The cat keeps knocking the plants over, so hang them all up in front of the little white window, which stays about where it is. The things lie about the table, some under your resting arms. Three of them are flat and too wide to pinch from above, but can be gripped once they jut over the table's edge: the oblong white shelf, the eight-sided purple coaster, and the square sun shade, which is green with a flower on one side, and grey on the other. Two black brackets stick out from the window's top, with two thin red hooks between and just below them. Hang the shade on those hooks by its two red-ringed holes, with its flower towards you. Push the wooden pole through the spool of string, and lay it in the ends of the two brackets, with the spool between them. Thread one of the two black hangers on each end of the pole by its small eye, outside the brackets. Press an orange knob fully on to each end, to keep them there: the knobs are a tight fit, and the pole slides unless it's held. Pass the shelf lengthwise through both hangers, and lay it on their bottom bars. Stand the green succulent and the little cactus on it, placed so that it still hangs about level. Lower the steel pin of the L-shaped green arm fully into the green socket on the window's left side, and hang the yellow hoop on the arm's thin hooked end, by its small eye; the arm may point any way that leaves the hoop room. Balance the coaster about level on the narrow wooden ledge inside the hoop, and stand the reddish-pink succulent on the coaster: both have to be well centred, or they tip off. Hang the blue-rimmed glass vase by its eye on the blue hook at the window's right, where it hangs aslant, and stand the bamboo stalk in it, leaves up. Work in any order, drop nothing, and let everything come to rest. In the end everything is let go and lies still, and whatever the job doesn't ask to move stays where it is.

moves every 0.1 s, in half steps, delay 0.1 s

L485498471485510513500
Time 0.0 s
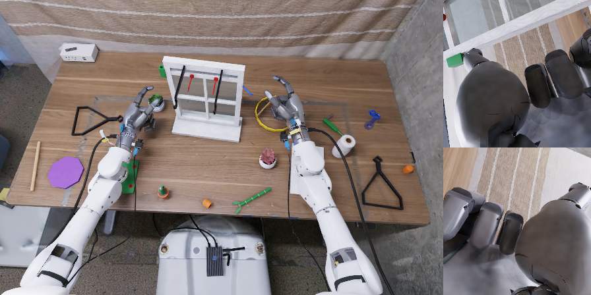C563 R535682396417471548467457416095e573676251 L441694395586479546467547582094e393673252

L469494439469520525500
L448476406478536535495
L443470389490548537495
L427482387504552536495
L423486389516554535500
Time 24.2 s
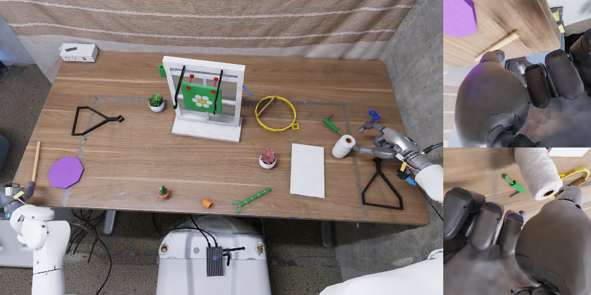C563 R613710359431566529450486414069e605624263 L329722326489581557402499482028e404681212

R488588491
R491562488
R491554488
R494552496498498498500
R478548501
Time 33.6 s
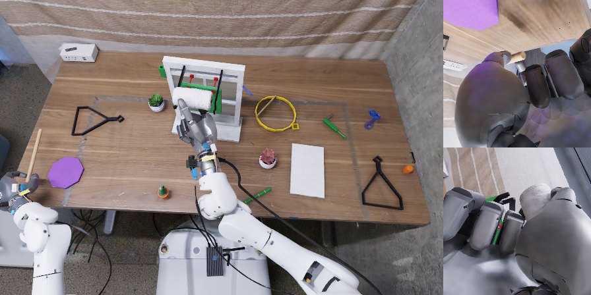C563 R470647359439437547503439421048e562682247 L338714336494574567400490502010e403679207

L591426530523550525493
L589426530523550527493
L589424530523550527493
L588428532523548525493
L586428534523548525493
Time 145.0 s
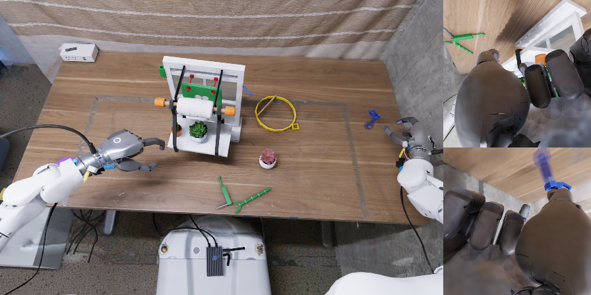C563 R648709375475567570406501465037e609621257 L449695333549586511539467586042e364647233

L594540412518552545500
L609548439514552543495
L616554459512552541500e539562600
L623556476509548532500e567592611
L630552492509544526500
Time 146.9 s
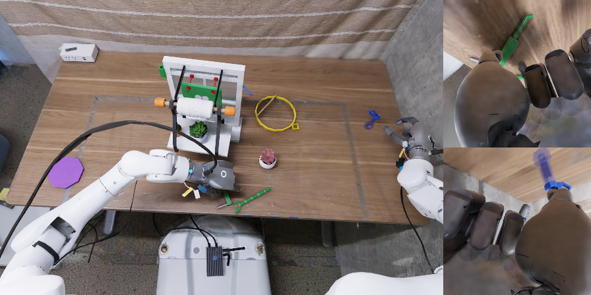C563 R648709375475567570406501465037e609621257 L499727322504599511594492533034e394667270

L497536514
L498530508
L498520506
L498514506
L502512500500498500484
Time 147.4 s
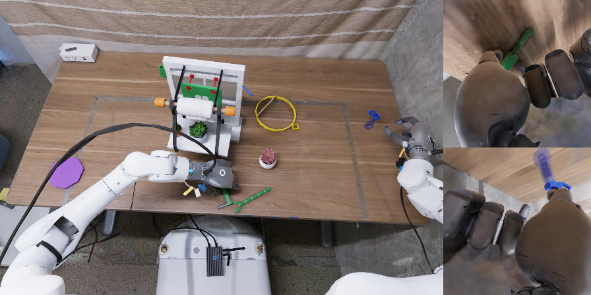C563 R648709375475567570406501465037e609621257 L499732325505599511593492535034e395667270

L502514496500498502484
L502510492498500502477
L502506492498500500484
L500504494498500500489
L498504496500500500489
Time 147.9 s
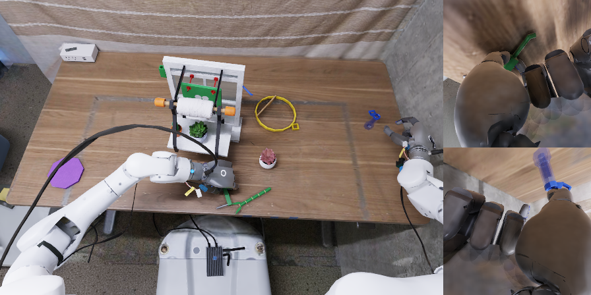C563 R648709375475567570406501465037e609621257 L499733325504599511593492535013e396668270

L498504496500500500489
L498484496
L498462496
L502446500
L502444506
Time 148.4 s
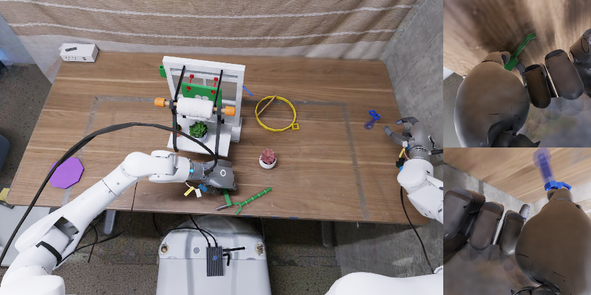C563 R648709375475567570406501465037e609621257 L499728324504599510593493536013e395667270

L500466506
L498486504
L498496500
hold
hold
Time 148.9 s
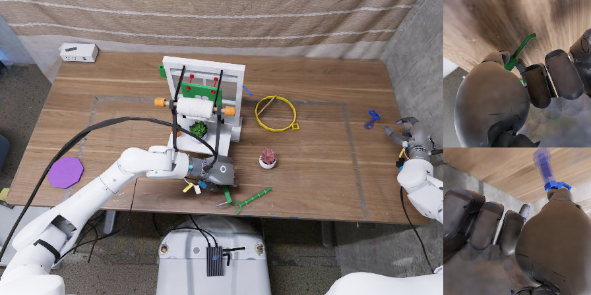C563 R648709375475567570406501465037e609621257 L499724325504599511593492536013e393666270

hold
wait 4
L473476489497500488490
L447452478495502474490
L415434486494496466490
L404424492492492464490
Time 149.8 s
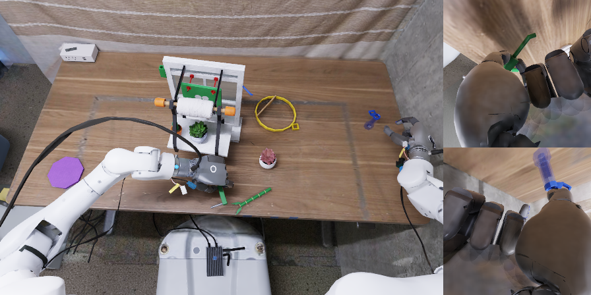C563 R648709375475567570406501465037e609621257 L492715321521598507591478535013e384661265

L398420507490486464490
L399420517490482464490
L399424533490478466490
L402428539490474466490
L404428548491468468490
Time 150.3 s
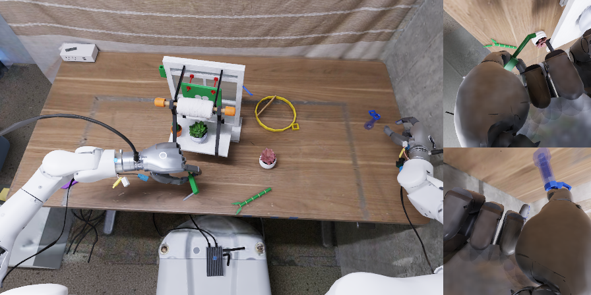C563 R648709375475567570406501465037e609621257 L469692325552585505572453550013e368649251

L406430552491466472490
L411432560495464476490
L415432564495462476490
L421434570497458478490e490490450
L423436574499456482490e498508446
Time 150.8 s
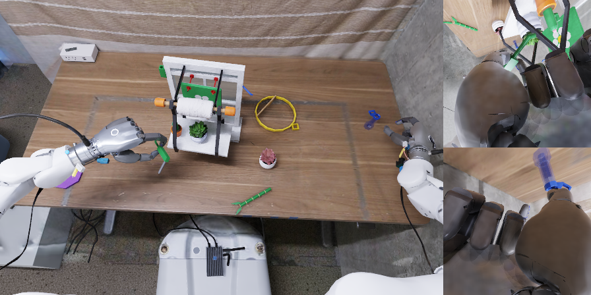C563 R648709375475567570406501465037e609621257 L449673340567571520540442571013e362641240

L431432575503454484490
L436430579507452486490
L446432583514450489490
L452434588516446493490
L466436588522446499490
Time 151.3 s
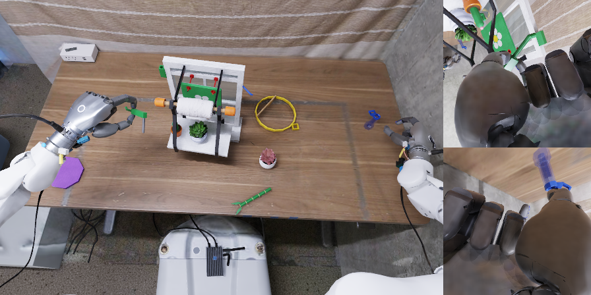C563 R648709375475567570406501465037e609621257 L433656363558561554499434575013e364646232

L476440587528448503490
L494450584534452506490
L506460582539454510490e557580565
L523474575543458516490e576586581
L533484575545460518490
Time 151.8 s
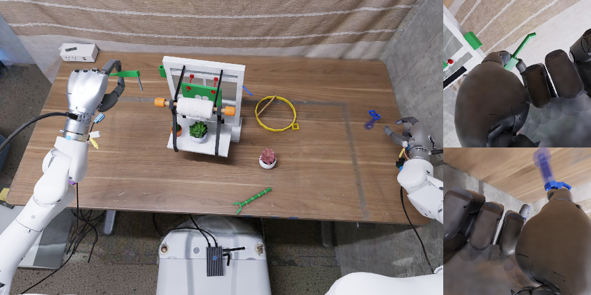C563 R648709375475567570406501465037e609621257 L428644384518540590481412543013e376661240

L541502568547464522490
L547514564547468526490
L542522552539476524490
L534522542531482521490
L515512525517490511490
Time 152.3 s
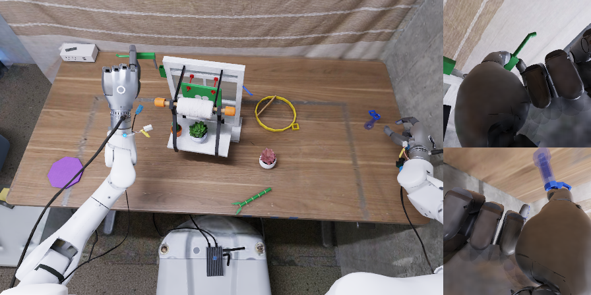C563 R648709375475567570406501465037e609621257 L436644396488502599495400502013e397674258

L507508514
hold
hold
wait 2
L504504500506496498490
L504508498512494495490
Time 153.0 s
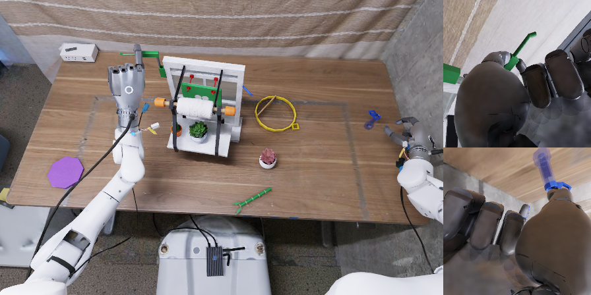C563 R648709375475567570406501465037e609621257 L437645398486499599496400498013e403675263

L506516502508496498490
L500520504
L498512502
L498510500
L498512500
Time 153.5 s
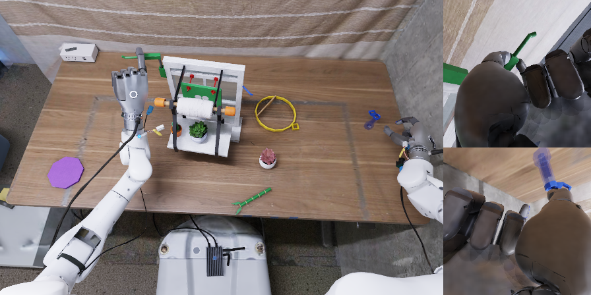C563 R648709375475567570406501465037e609621257 L438648398484495599495400494013e408677264

L498512500
L498508502
L498504502
L498504502
L498504502
L498502502
L498502500
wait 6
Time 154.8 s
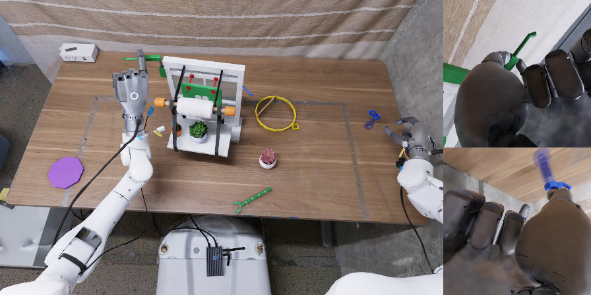C563 R648709375475567570406501465037e609621257 L437650398484495599495400495013e408677264

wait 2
L498510500
L498522502496500500490
L498530502
L500528500
L498524500496498500490
L498522500
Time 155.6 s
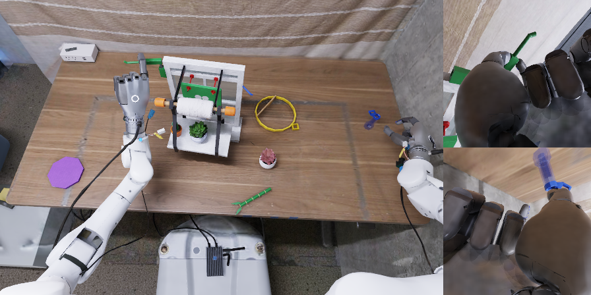C563 R648709375475567570406501465037e609621257 L437654398484497599495400496013e409677264

L500520500
L500518500
L498518500
L498516500
L500514502
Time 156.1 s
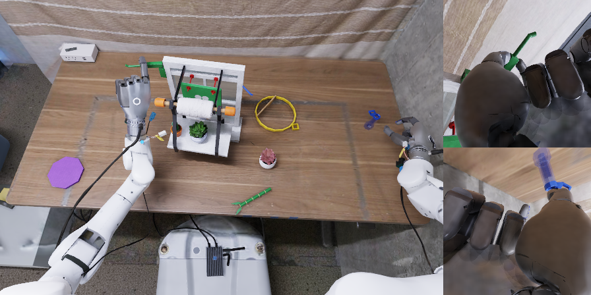C563 R648709375475567570406501465037e609621257 L437657398484498599495400497013e410678263

L498508502
L498504502
L498504500
L498504500
L498504502
L500504502
L500504502
L498504500
L498504500
L500504502
L500504502
L498504500
L498504498498500500514
L496504498498500500505
L496504496500500500517
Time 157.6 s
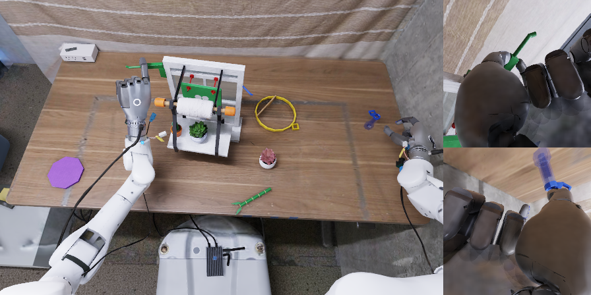C563 R648709375475567570406501465037e609621257 L437658398484499599495400498017e410678263

L496500494500500500514
L498500496500500500508
hold
hold
hold
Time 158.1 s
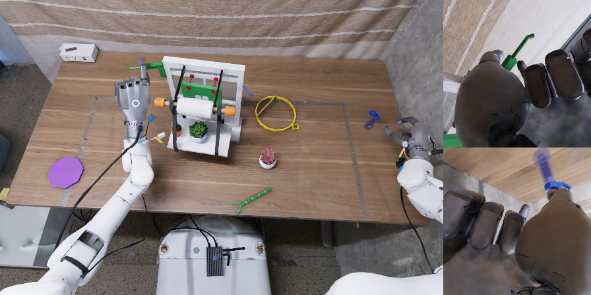C563 R648709375475567570406501465037e609621257 L436658397484499599495400498029e407678260

L495500478
L490502456
L491492440494508498500
L497482436488514497500
L518444447474532495500
L538418460462550492500
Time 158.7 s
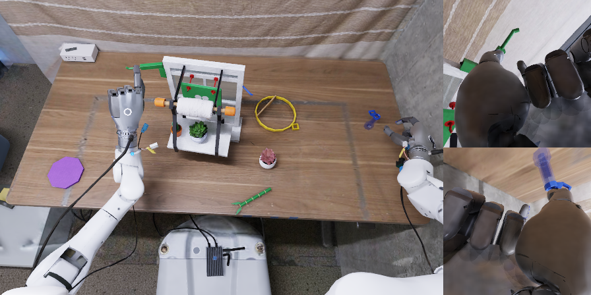C563 R648709375475567570406501465037e609621257 L436656387494511599492401511029e395674252

L566392463460554498500
L586394464458552506500
L607414467461544512500
L615424473467534518500
L627448480473524519500
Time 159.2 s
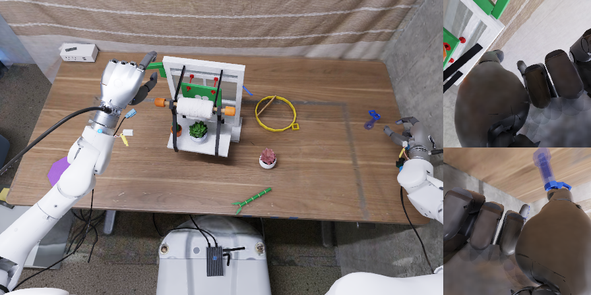C563 R648709375475567570406501465037e609621257 L457638380530550581506414551029e374657253

L631464486479518521500
L638488488479514521500
L638498490483510523500
L640514488487504521500
L640528490487502521500
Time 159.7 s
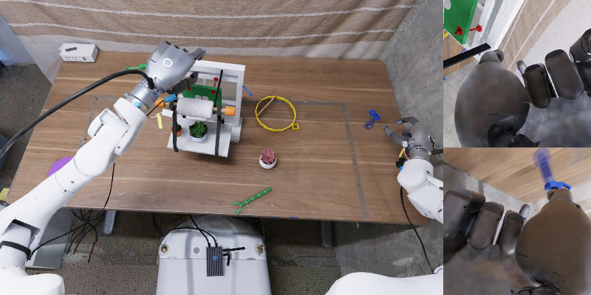C563 R648709375475567570406501465037e609621257 L487637378523569569526428564029e386656273

L638548490485500521500
L630552492489496521500
L626566490491494518496
L622578490491494516500
L614592493491494516500
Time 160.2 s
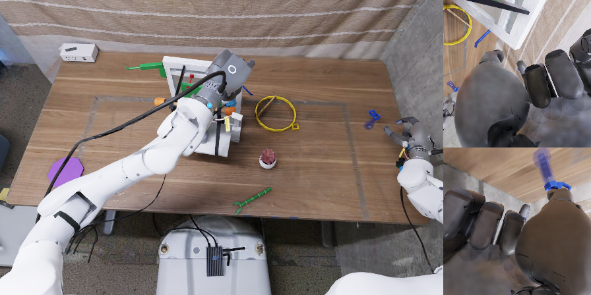C563 R648709375475567570406501465037e609621257 L516650377507577563532438572028e412659288

L606598493491492514500
L594608494490492510500
L586614496492492508500
L568624499492494506500
L560630497492496502500
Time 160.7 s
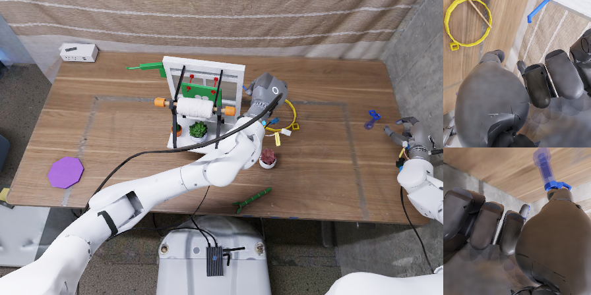C563 R648709375475567570406501465037e609621257 L539674377498581559532444577028e436663287

L540636502492496496500
L530642501494498494500
L510646504494502490500
L498646504493506484500
L482620509493506486500
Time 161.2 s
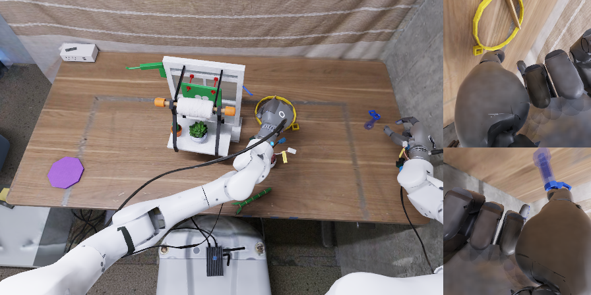C563 R648709375475567570406501465037e609621257 L547705378507582556528444578028e445669278

L478598507495504488500
L486552507498502494500
L490526500
hold
hold
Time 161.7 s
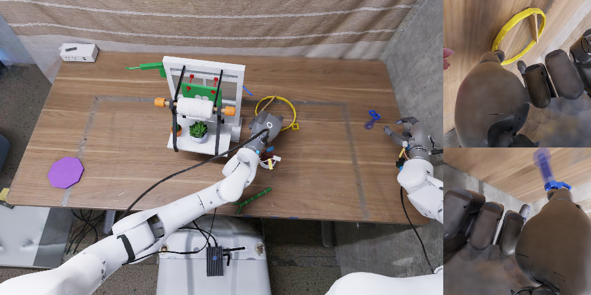C563 R648709375475567570406501465037e609621257 L544717379512583554527445579027e446670276

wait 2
L503520512484500505500
L503542524466500510500
L502544538461498514500
L500540544461498514500
L500532534474498509500
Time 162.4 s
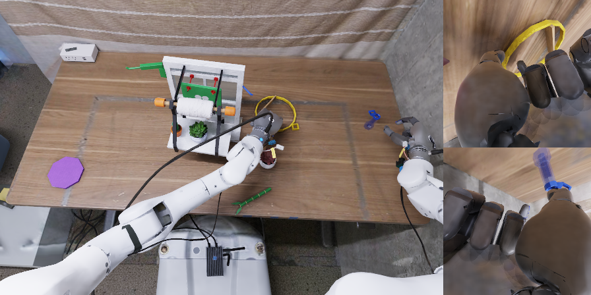C563 R648709375475567570406501465037e609621257 L546728382506595529530470591027e452663281

L493524528488498507500
L495524514494498502500
L494518508
L498512506500500502490
L502508502500500502490
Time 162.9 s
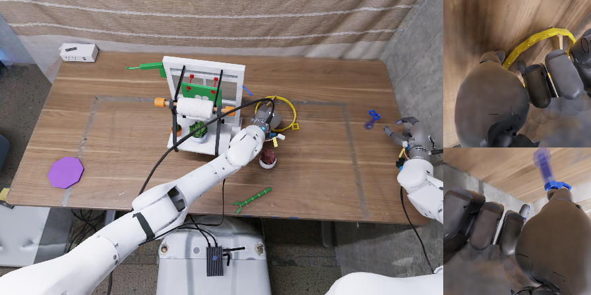C563 R648709375475567570406501465037e609621257 L546732386503597524530476592021e462653286

L502506502500500500489
L502504502500500500493
L500504502500498500489
L500502502500498500493e510484504
hold
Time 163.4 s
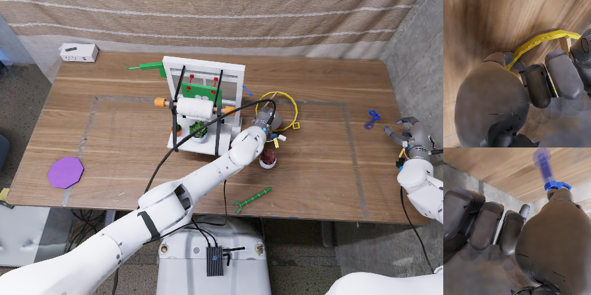C563 R648709375475567570406501465037e609621257 L547733385505597523529477593004e465650286

L494498506504502506500
L496498504
L496478502
L498458502
L506444502
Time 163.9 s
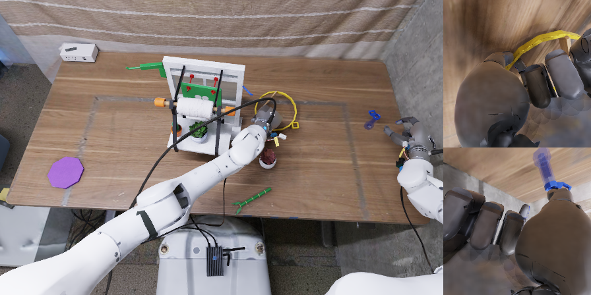C563 R648709375475567570406501465037e609621257 L545730386502597524529477593004e463651287

L510446498
L504466500
L502488500
hold
hold
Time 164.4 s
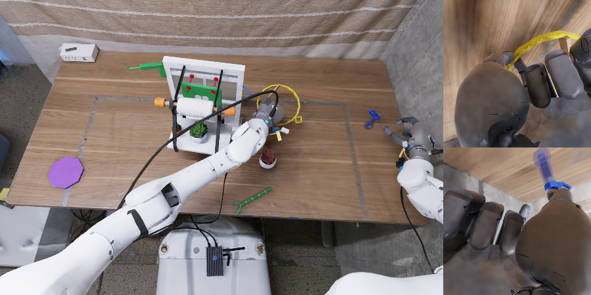C563 R648709375475567570406501465037e609621257 L546723386503597524530476592004e454656287

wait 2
L495480468500504492499
L491456436499508484499
L490438408499512478499
L493428396499512474499
L485424395499512472499
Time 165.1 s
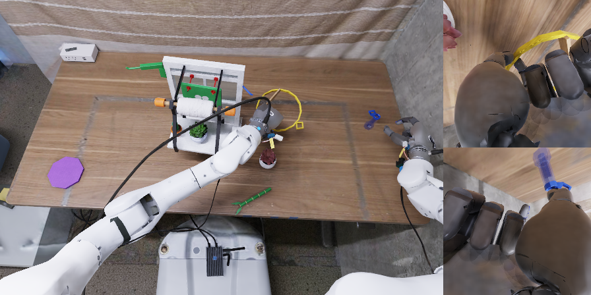C563 R648709375475567570406501465037e609621257 L544713371516596523533473591004e437666282

L479426391497514472499
L471428389495514474499
L465428390495512474499
L459430390493512474499
L453432390493512474499
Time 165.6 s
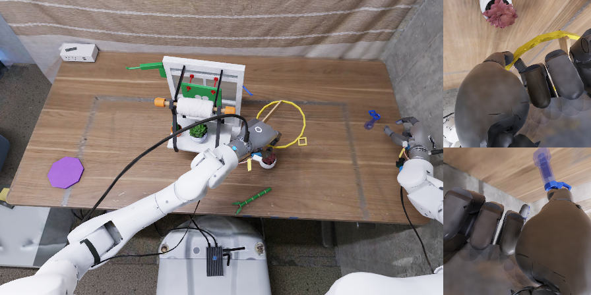C563 R648709375475567570406501465038e609621257 L537696344539591515536470588004e414675268

L443434395493512476499
L437438395491512476499
L427442399489510476499
L421444402489508476499
L412452408487508479499
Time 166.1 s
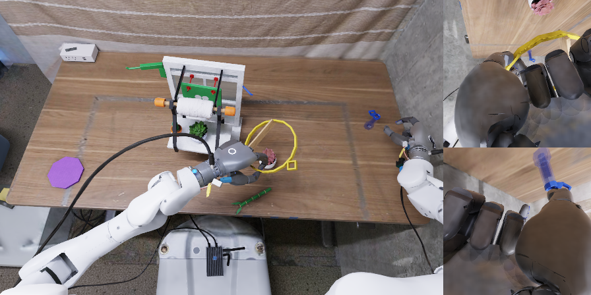C563 R648709375475567570406501465038e609621257 L522681317559581501539471587004e391671250

L406456412487508481499e380418417
L398466427487506485499e380390421
L397472433485504487499
L399482447485502489499
L404488454488502491499
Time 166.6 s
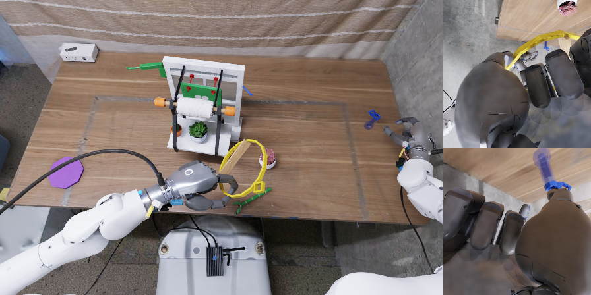C563 R648709375475567570406501465038e609621257 L499671297572567486539477589004e367651230

L404498462486502493499
L400502469484500493499e501474390
L381502481478496491499e516500379
L365500492473492485499
L356508511473488487499
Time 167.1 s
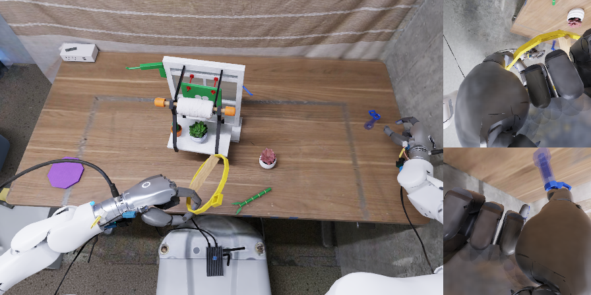C563 R648709375475567570406501465038e609621257 L474668288579555473539488591004e362636211

L357514523471486489499
L364518542471484489499
L373520558473484489499
L385524575473482489499
L396524589473480489499
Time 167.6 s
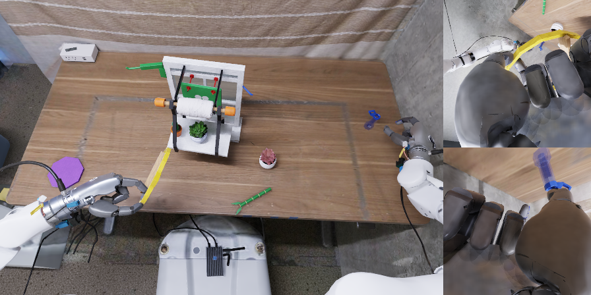C563 R648709375475567570406501465038e609621257 L443670300589537472527508596004e362633208

L413524602475478489499e493512556
L423522610477478489499e497522558
L439516617481478487499
L452514622483478489499
L466512626485478489499
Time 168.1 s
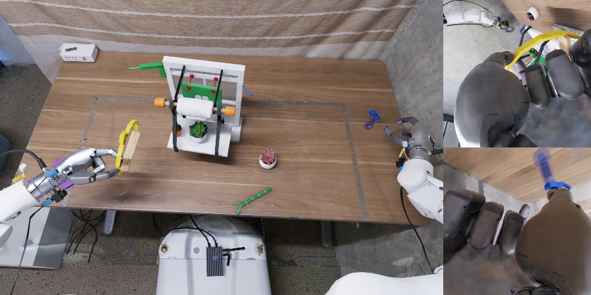C563 R648709375475567570406501465038e609621257 L425674327597521485510526596004e361637222

L472508627485478489499e517556557
L480502631487480487499e525568555
L486490639491478484499
L495486642493478484499
L500488640493478484499
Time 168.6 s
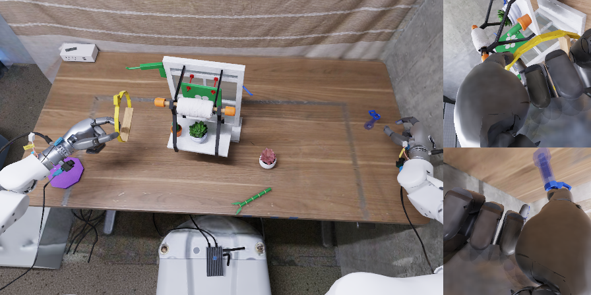C563 R648709375475567570406501465038e609621257 L420677359600509502495537593004e365648237

L503488618495482488499
L504486596498486490499
L502488554500492494499
L501492520
L498496504
